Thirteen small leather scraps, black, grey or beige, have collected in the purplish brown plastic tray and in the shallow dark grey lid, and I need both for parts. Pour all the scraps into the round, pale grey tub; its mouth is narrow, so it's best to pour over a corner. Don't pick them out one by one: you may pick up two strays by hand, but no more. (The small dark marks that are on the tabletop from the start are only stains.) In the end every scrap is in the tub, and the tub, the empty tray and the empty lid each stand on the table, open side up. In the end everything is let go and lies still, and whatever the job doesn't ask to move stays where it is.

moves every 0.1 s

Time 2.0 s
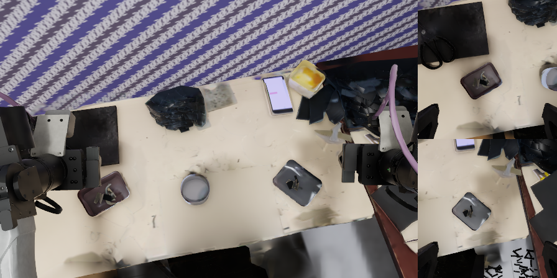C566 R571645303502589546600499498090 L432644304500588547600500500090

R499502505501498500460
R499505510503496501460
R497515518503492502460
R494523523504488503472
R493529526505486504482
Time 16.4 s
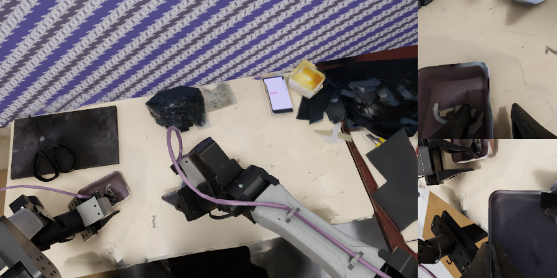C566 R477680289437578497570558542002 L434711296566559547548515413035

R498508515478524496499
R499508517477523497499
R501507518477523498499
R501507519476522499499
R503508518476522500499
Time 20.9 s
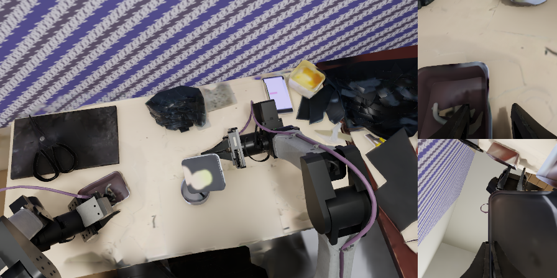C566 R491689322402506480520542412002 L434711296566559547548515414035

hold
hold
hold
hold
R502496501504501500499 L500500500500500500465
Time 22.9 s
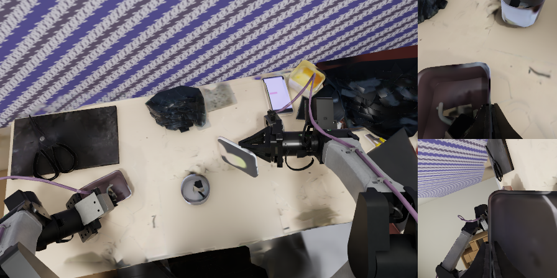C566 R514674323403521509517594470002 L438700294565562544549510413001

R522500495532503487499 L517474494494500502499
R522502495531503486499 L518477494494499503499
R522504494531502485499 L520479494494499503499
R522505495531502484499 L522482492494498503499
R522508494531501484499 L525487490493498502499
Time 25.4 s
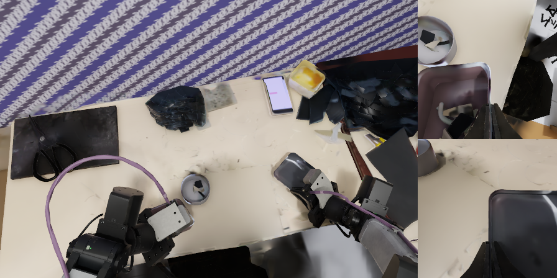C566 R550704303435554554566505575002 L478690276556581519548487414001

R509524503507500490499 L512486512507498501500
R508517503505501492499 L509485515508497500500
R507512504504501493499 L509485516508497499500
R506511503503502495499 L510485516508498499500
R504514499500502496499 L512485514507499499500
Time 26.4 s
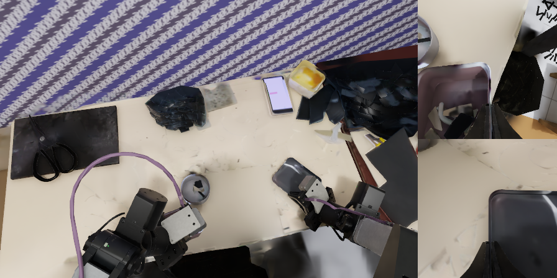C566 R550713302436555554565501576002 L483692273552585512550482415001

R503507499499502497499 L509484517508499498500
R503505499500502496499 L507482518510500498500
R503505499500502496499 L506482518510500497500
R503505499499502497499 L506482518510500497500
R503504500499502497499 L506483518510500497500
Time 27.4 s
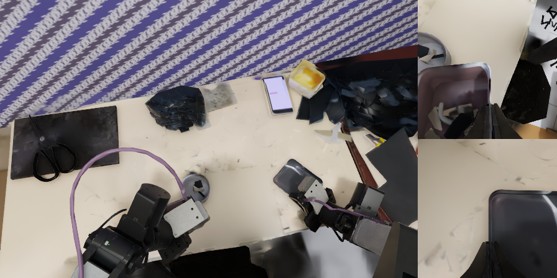C566 R551715302439557555567499575002 L485688277553582519550488414001

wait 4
L500502499
L500502499
L500502499
L500502499
L500502498
L500502498
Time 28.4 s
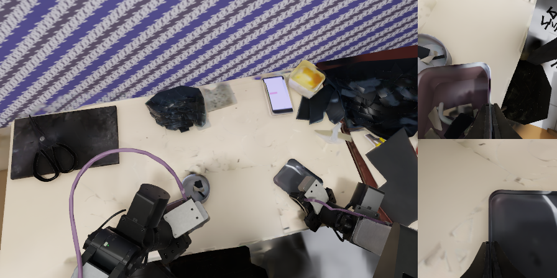C566 R551714302439557555567499575002 L485687277554582520550488414001

R500500500500500501522 L501502499497498501500
R500500500501500501522 L502502500495496503500
R499500500500500501516 L505500503491493505500
L508497506489490507500
L511491512488486508500
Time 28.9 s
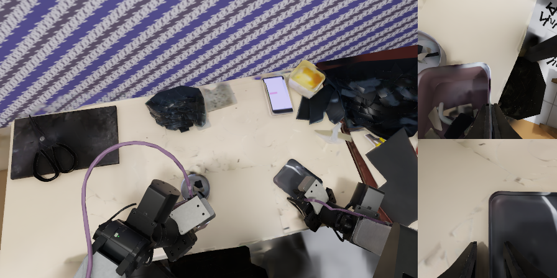C566 R551714302439557555567499575022 L488688278550585515553484417001

L511490514488483509500
L511493515487478508500
L511495515486475507500
R498498497 L511497515485472506500
R497497495497500502500 L511497515485471504500
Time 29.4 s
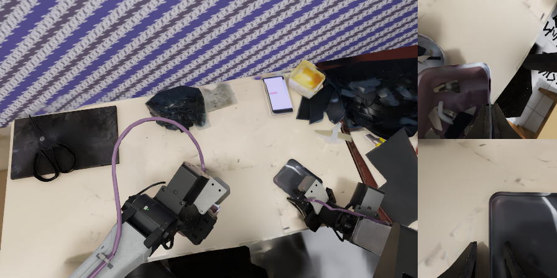C566 R551714302439557555566499575022 L496685284541590512571476433001

R497489494497500502500 L510497516486471503500
R497482494496500502500 L509498515486470502500
R498473496497500501500 L508498516487470502500
R499469498497500501500 L508498517487470501500
R499466499 L506498517487471500500
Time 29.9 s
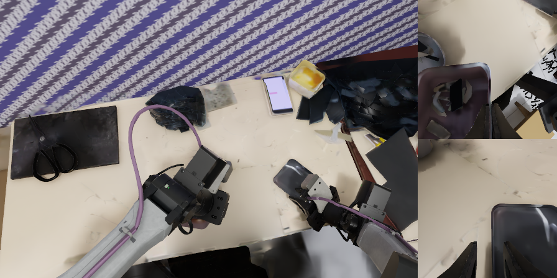C566 R551706302439557555566499575022 L501684291538592511587468463001

R499465498497500501500 L505498518487471499500
R500469499499500501500 L503499518487471498500
R502472501500501500500 L501499518487471497500
R501483500 L499498519487471494500
R500490500 L499497519487472492500
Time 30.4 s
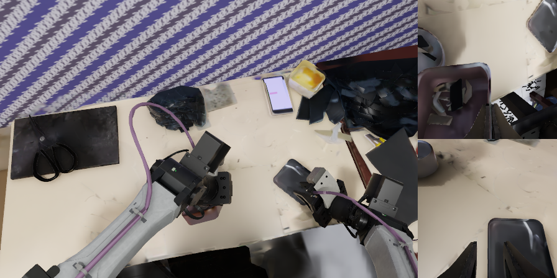C566 R551696302439557556566498575022 L503684297539591511592461497001

R500495500 L499497520488473490500
R501496501 L499496520489474488500
R502495502 L498496519489476486500
R502495503 L496496518489477485500
R502495503 L494499514489479484500
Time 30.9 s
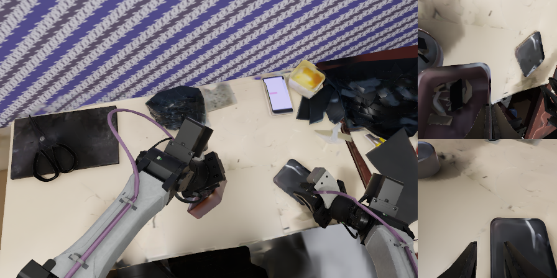C566 R551695302439557555567500575022 L502682305550586515581448527001

R502496503 L492502510488481484500
R501498501 L491502507488484484500
L492497507490486483500
L493495506492488483500
L493495504492489482500
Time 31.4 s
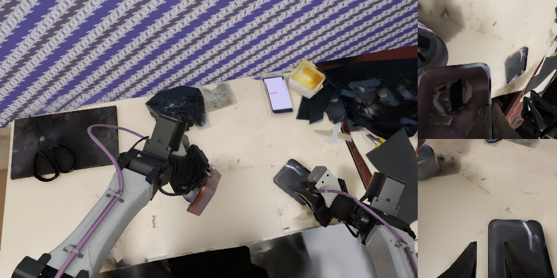C566 R551694302439557555567499574022 L497684309561578515564440549001

L493494504493490482500
L493494505493491481500
L493494504493492481500
L492494504493493480500
L492495503493494480500
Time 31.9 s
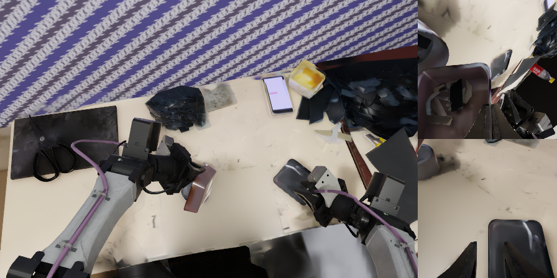C566 R551694302439557555567499574022 L492685312574565518544434560001

L492496503493495479500
L493498502493496479500
L493500502492496479500
L493503501491497479500
L493503501490498479500
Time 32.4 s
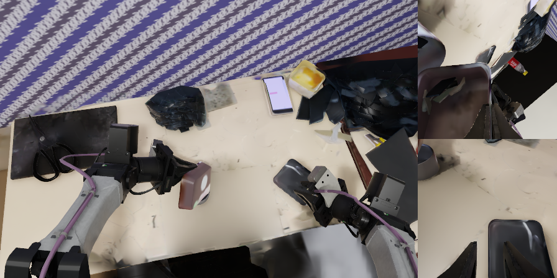C566 R551694302439557555567499574022 L487685314585549521524430567001

L492503501490499478500
L491503501489500477500
L489504500489501475500
L490504499489502476500
L493502497490502480500
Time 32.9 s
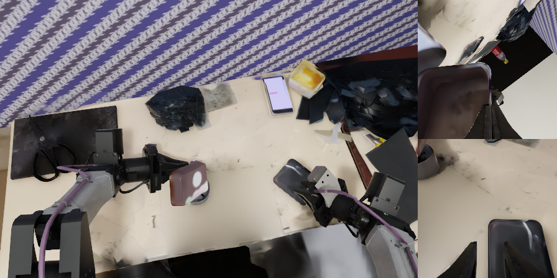C566 R551694302439557555567499574022 L482688316594529519506434575001

L496500496491503483500
L497500495492503485500
L495503496491502485500
L494503498491501486500
L496501498492501489500
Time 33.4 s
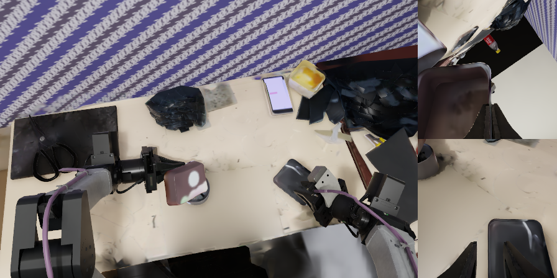C566 R551694302439557555567499574022 L480690317597517517498437578001

L496501497491502488500
L496502496490502487500
L496502497490501489500
L497499498493501492500
L499496498495501494500
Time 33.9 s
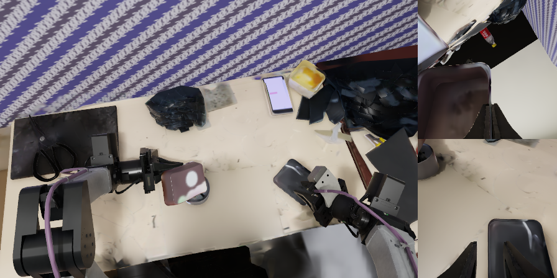C566 R551694302439557555567499574022 L479691317598510515494441580001

L499498497494501495500
L499499497494501495500
L499499497494501495500
L499500498494500496500
L499500499495500498500
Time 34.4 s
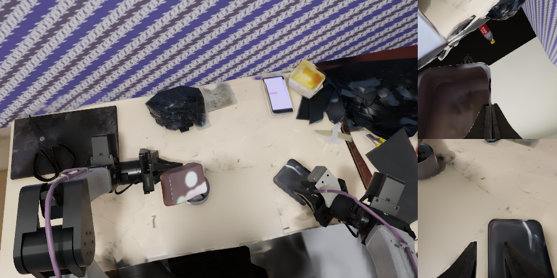C566 R551694302439557555567499574022 L479690316599507514492443582001

L500500499497500499500
hold
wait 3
L498498500502499501500
L497496499503499502500
L492489500510497505500
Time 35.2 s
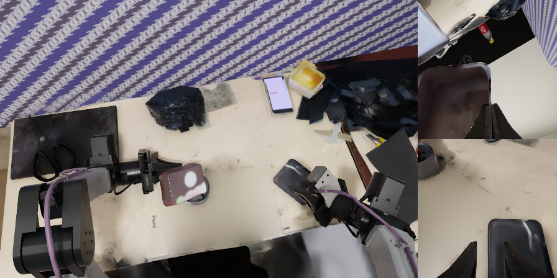C566 R551694302439557555567499574022 L478690316599507515491445583001

L489481500516496507500
L486473502524496510500
L485471503528496513500
L485475502528496515500
L485479500528496516500
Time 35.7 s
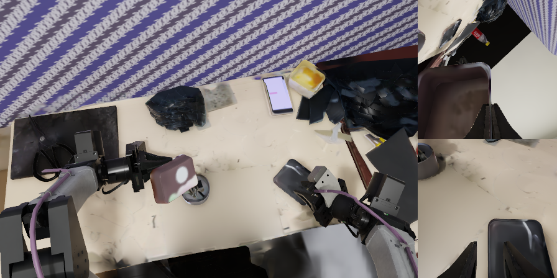C566 R551694302439557555567499574022 L473681317597509522492426567001

L484483499527496517500
L484485500528497517500
L484489500529497518500
L484492499529498519500
L484495498529498520500
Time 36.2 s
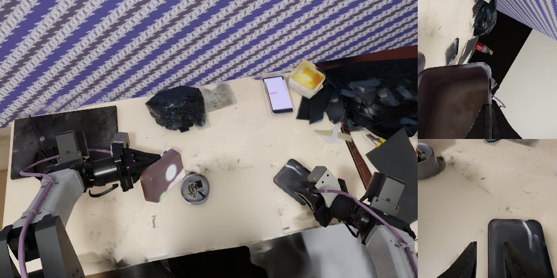C566 R551694302439557555567499574022 L466676317594515530501409542001

L484497498528499520500
L484498498528500521500
L483498498528500522500
L483498497529501522500
L483498496529501523500
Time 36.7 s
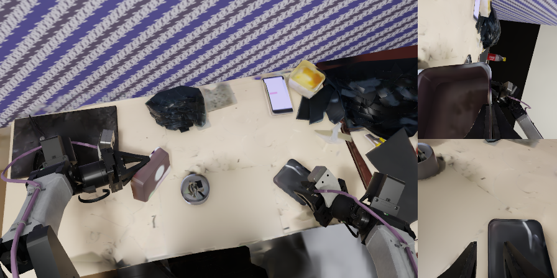C566 R551694302439557555567499574022 L460676316590522537517403515001

L484499496528502523500
L484500496528503524500
L484502495527503524500
L484503494527504525500
L484504493526504526500
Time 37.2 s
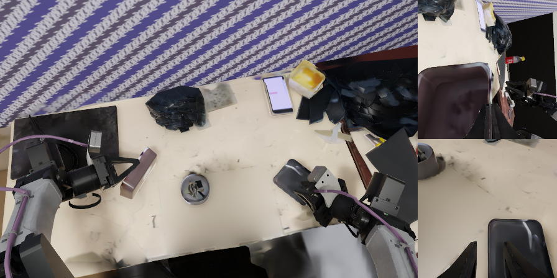C566 R551694302439557555567499574022 L453677315585528544537408488001

L485506492526505526500
L485508490525506526500
L486511489524506526500
L486513487522507526500
L487514486522508526500
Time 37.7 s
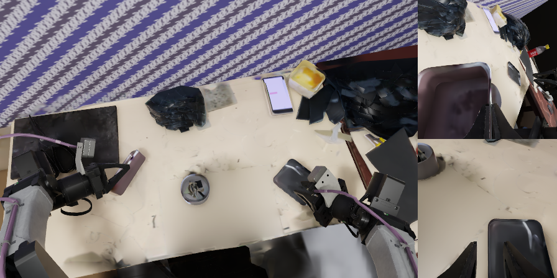C566 R551694302439557555567499574022 L448679313580535548554424465001

L487514487522508526500
L488515486521509526500
L489516485521510526500
L488515485521510527500
L488516484520511527500
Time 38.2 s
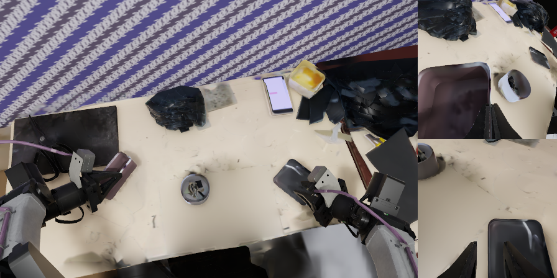C566 R551694302439557555567499574022 L442685309574542552567452443001

L489515483519511527500
L489515483519512527500
L490516483518513527500
L491518483518513527500
L491519482517514527500
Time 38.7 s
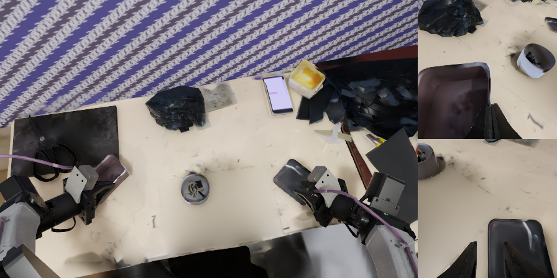C566 R551694302439557555567499574022 L437689305569548554568480430001

L490523482517514527500
L488524484518514528500
L490531486516514526500
L492534489513512523500
L493533492510511519500
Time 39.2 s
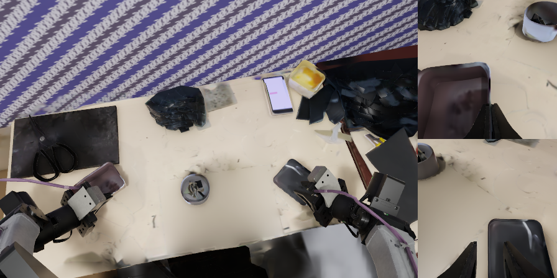C566 R551694302439557555567499574022 L434699299564553555559512420001

L493526494507508516500
L495522496505506512500
L498519495503504508500
L500519494500503505500
L500517494499502505500
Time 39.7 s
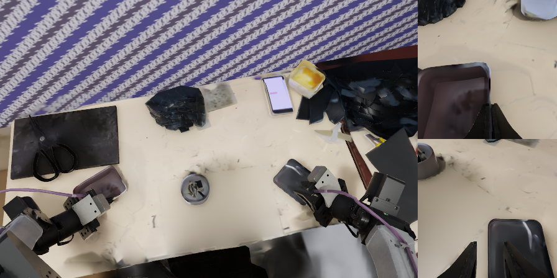C566 R551694302439557555567499574022 L433705299563555555554520419001

L500516495499502504500
L501514495499502504500
L501514494498502503500
L502514493498502503500
L502512494498501503500
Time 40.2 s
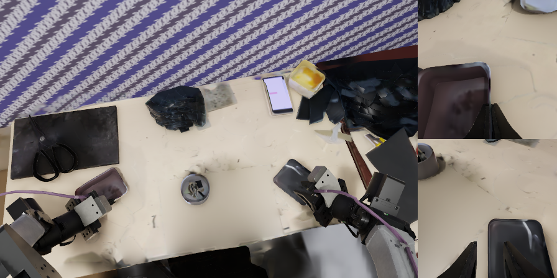C566 R551694302439557555567499574022 L433709298563555555554520418001

L502510494498501503500
L501507495499501504500
L501506495499502504500
L501506495498502503500
L501506494498501503500
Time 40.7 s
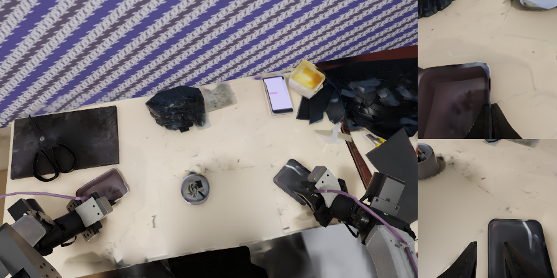C566 R551694302439557555567499574022 L433710298562556555554520418001

L501505495498501502500
L501503496
hold
hold
L500501499499500501534
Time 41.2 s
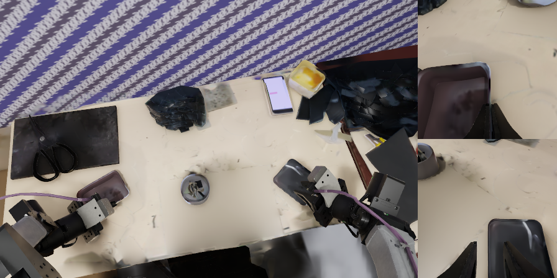C566 R551694302439557555567499574022 L433711297562557554553520417006

L500501499499500501534
L500500499500500500522
hold
L500498501
L501498501
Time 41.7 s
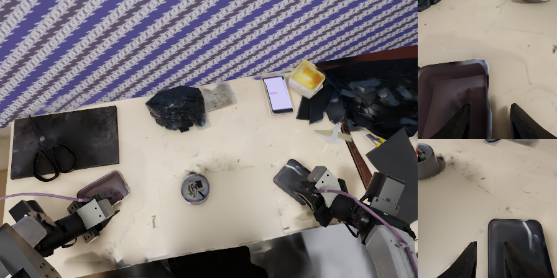C566 R551694302439557555567499574022 L433711297562558553552520417034

L501498501
L501498501
L503494499499500498500
L505489497498500497500
L505476497498500497500
L505465497498500497500
L501456501500500499500
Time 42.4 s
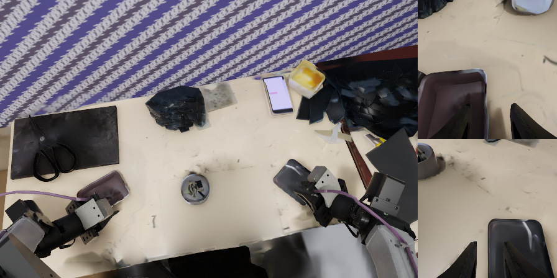C566 R551694302439557555567499574022 L434705296562558553552519417034

L499453503
L499459503500500499500
L500466502500500499500
L502479500
L503488499
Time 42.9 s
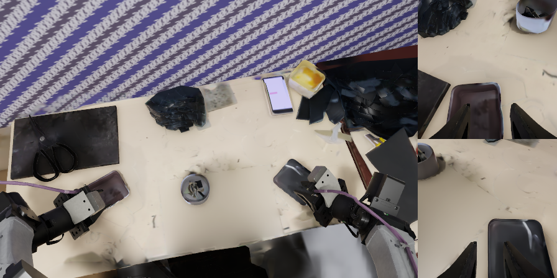C566 R551694302439557555567499574022 L433692297561558554552521417034

L502493500
L501494501
L500494502
L499494503
L499495503
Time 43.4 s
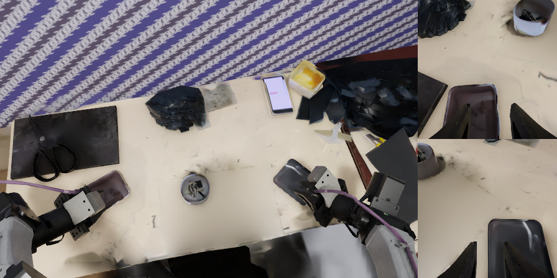C566 R551694302439557555567499574022 L433692296562558553552520417034

L499496503
L500498501
hold
hold
hold
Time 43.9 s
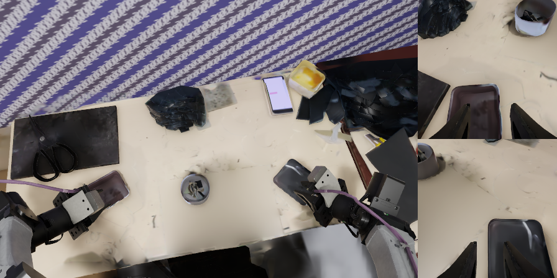C566 R551694302439557555567499574022 L433691297561558553552521417034

hold
hold
hold
hold
hold
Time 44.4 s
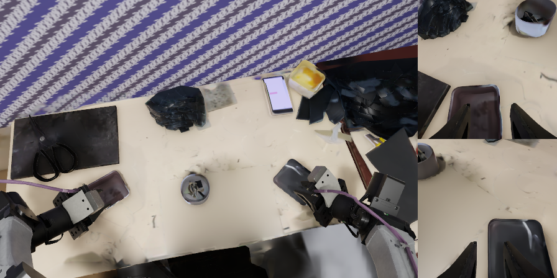C566 R551694302439557555567499574022 L433691297562558554553521417034

hold
hold
hold
hold
hold
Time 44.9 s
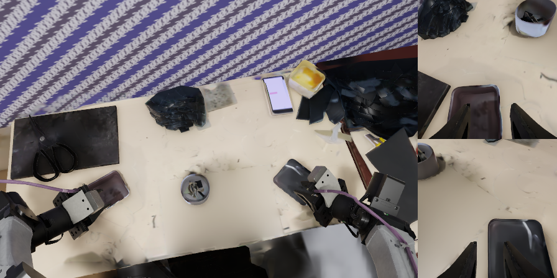C566 R551694302439557555567499574022 L433691297562558554553521417034

done
